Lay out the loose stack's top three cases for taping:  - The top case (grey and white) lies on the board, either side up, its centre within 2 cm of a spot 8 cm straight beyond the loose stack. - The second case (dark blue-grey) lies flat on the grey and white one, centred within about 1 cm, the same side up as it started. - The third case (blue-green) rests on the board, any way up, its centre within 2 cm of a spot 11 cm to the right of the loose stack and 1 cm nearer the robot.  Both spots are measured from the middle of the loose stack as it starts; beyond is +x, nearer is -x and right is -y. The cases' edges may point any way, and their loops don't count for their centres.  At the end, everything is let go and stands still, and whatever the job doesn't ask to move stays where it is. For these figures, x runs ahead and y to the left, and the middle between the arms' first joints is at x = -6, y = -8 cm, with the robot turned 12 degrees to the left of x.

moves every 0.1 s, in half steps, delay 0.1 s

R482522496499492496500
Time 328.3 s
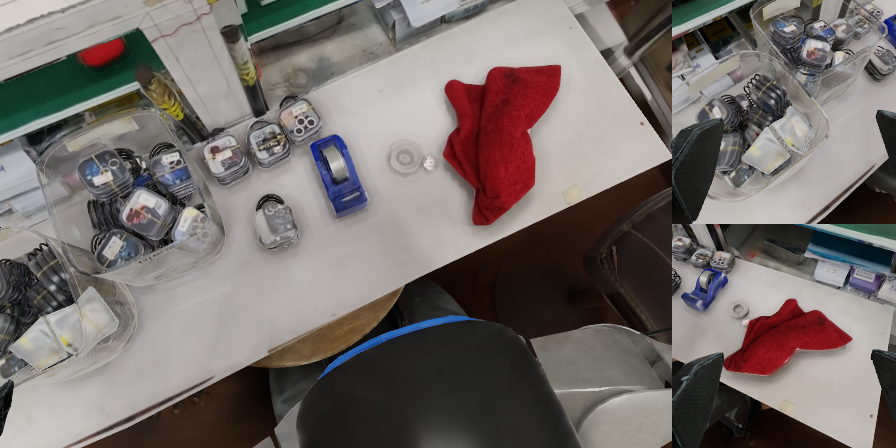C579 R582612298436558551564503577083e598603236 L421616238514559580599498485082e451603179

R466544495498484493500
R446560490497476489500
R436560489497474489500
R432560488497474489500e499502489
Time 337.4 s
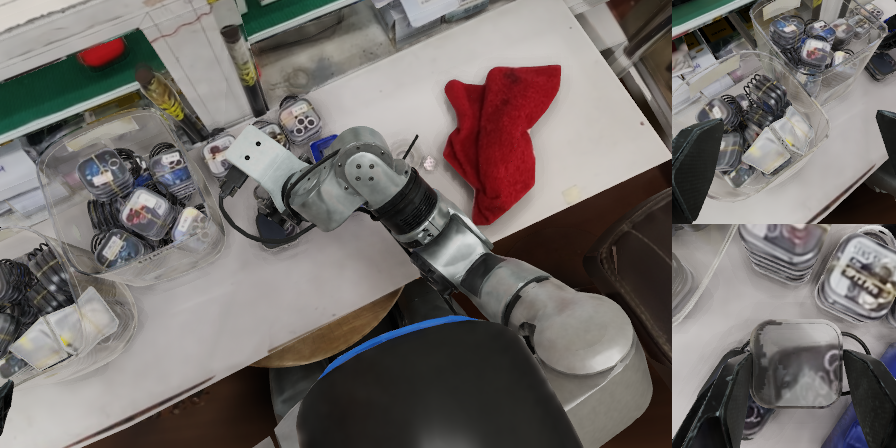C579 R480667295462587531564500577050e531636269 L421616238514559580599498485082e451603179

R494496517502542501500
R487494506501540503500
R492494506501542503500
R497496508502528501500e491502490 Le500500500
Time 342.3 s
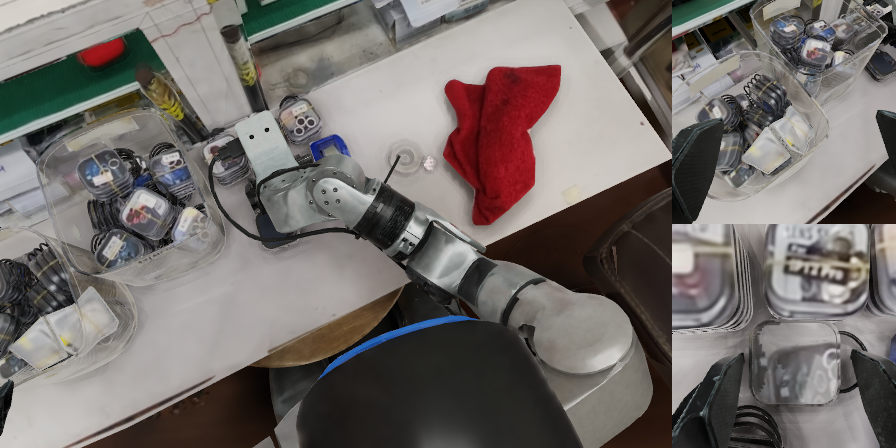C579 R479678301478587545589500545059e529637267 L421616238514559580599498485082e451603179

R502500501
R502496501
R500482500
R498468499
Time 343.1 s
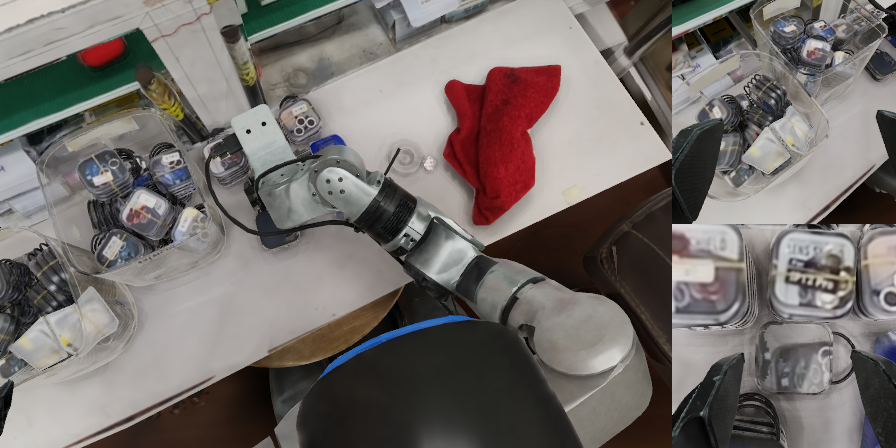C579 R479671301476587543586499551059e529635268 L421616238514559580599498485082e451603179

R496468482499452502500
R495478477499450502500
R495488471499450502500
R494494466499450502500
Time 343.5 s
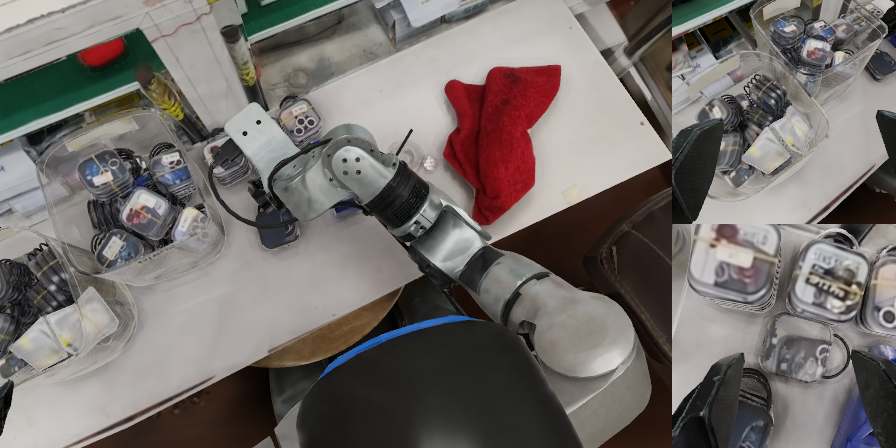C579 R479667299465587535570499572059e532633272 L421616238514559580599498485082e451603179

R494496462499448502500e531482534
R494496460499448502500e532476538
R495498458498450499500
R491498453496450501500
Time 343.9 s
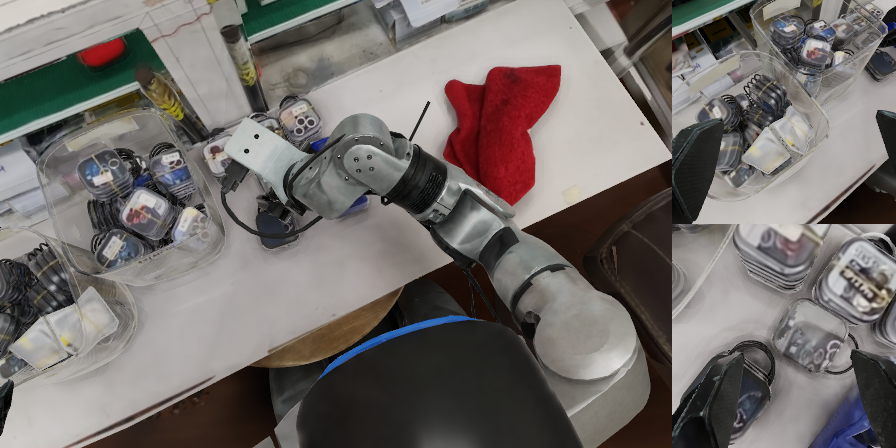C579 R479667293457587523546499589059e536630277 L421616238514559580599498485082e451603179

R497498459497452501500
R503498467500454500500
R500498468500454500500e521460530
R498496470501454503500e517454531
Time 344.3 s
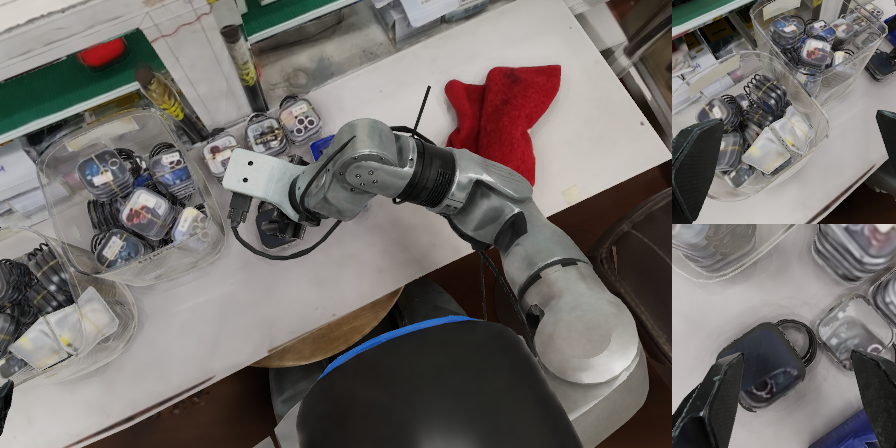C579 R479667286452587508518502598059e539626281 L421616238514559580599498485082e451603179

R499500472499454502500
R497500472497454501500
R496498482499454502500
R497496489501456503500
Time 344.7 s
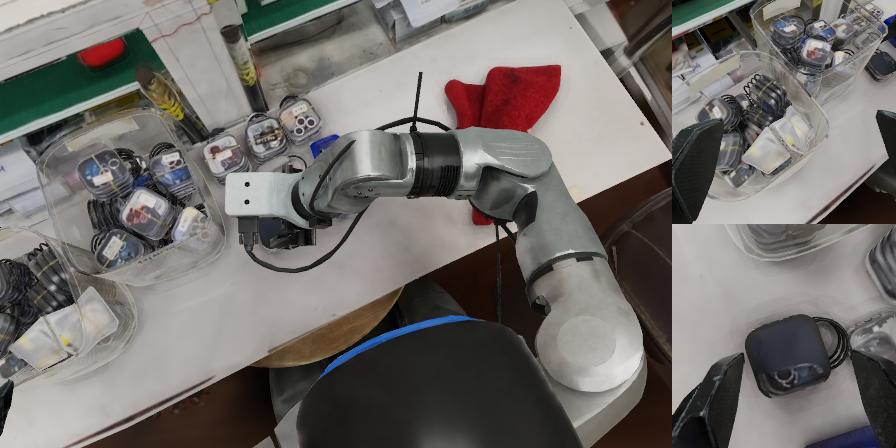C579 R480667281452587493490503599059e541619285 L421616238514559580599498485082e451603179

R497496495501460503500
R496494499501466503500
R494498504501480503500
R496502511501494503500
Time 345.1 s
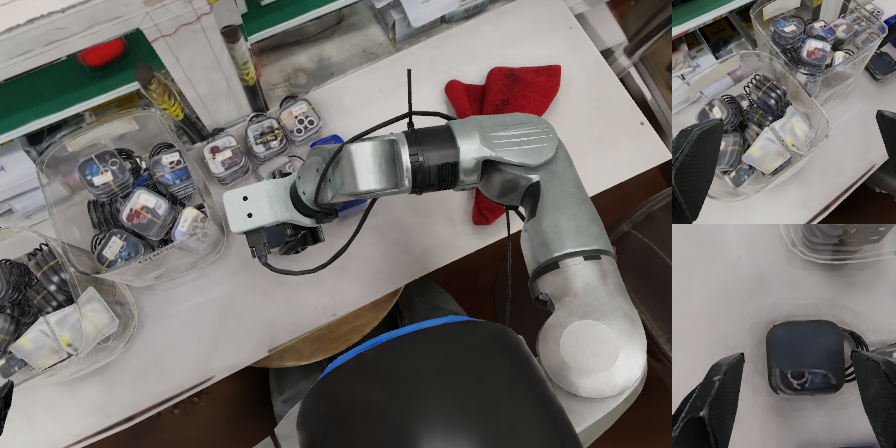C579 R480668279455587482468503595059e541615287 L421616238514559580599498485082e451603179

R494504513
R492504512
R494506513
R494500513
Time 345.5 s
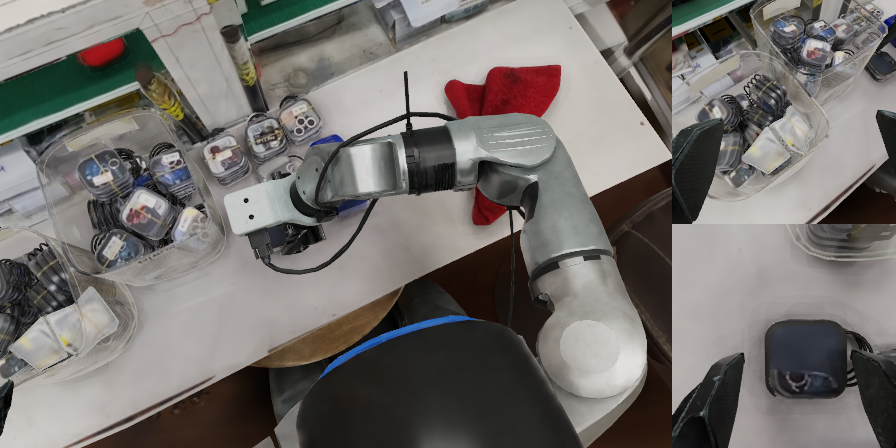C579 R480670279455587481467503594059e541615287 L421616238514559580599498485082e451603179

R494496511
R494494511
R494494511
R494492511
R494492511
R495492509
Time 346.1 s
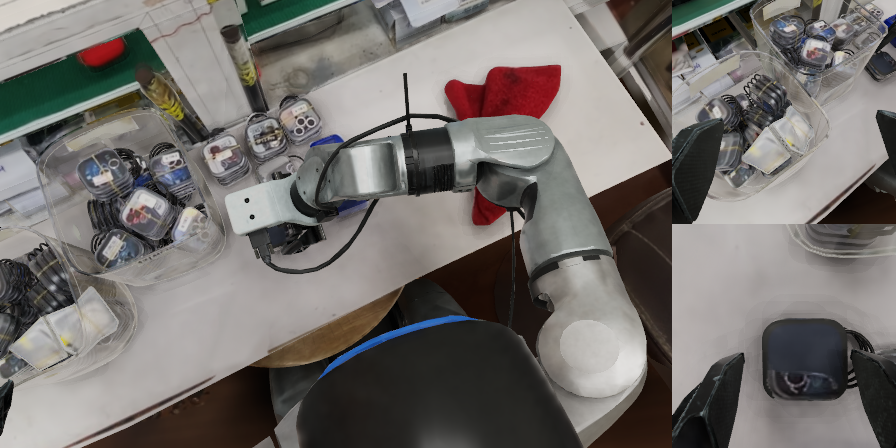C579 R480670280455587482467503595059e541615287 L421616238514559580599498485082e451603179

R495494509
R498496506
hold
hold
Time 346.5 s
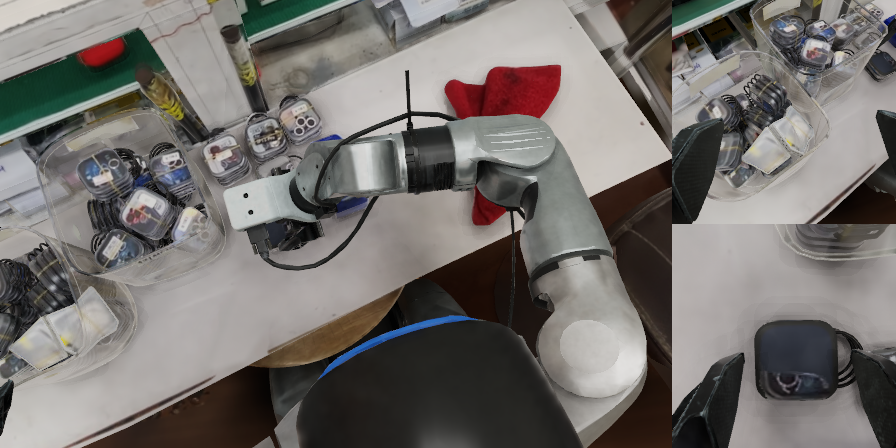C579 R479670281454587483469502595059e541615287 L421616238514559580599498485082e451603179

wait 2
R503510499500494500500
R503520499500488500500
R502524501500488500500
R504524501500494500500
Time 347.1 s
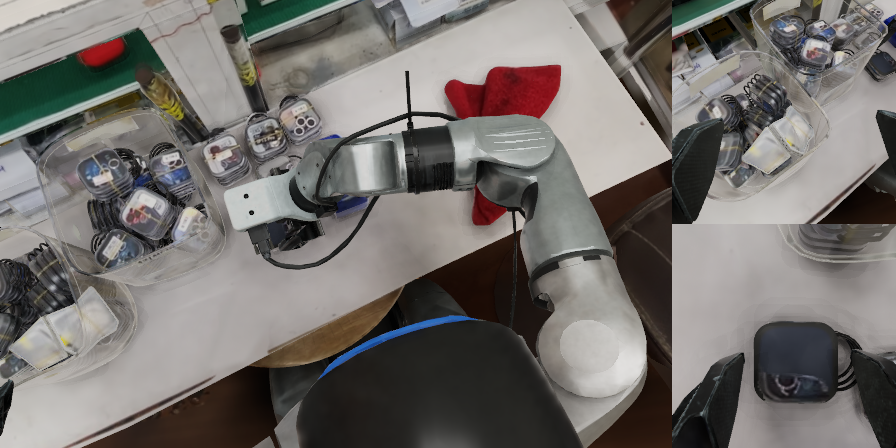C579 R479671281454587481465502594059e541616287 L421616238514559580599498485082e451603179

R503516499
R501512496
R501508498501500498485
R503506499501500498485
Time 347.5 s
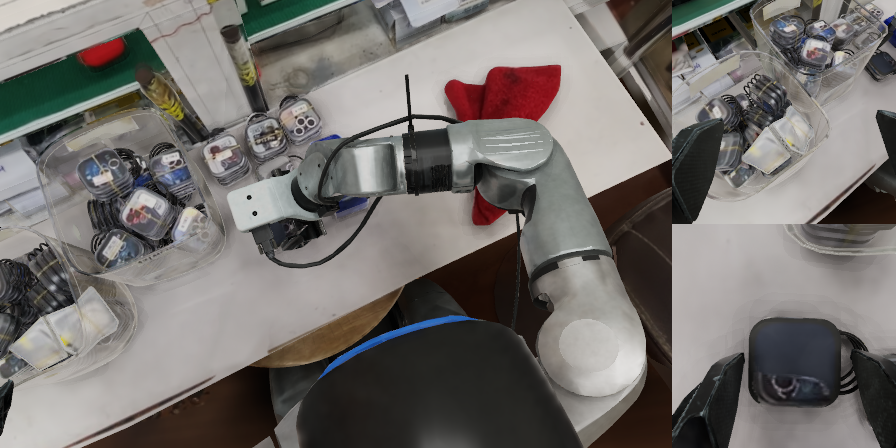C579 R479673281453586480464502593053e541616286 L421616238514559580599498485082e451603179

R503506499501500498491
R504506499501500498494
R503506499501500498494
R503504499501500498494
R503496497501498498504
R503486499
R503482499498508499500
